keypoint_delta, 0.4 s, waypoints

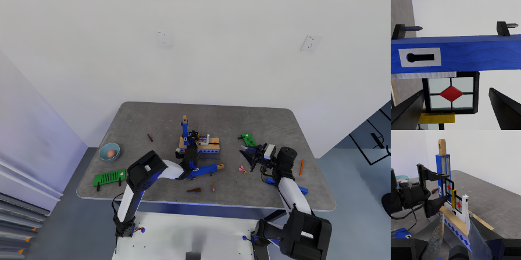R 233 648 417, -80 13 58, 59 4 81, 24. L -1 727 556, 4 0 100, 1 -100 0, 70. Camera 890, 1 77 64, 100 -1 0

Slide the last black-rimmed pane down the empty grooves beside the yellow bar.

R500501500500500500500500500 L500516500500509499500487500
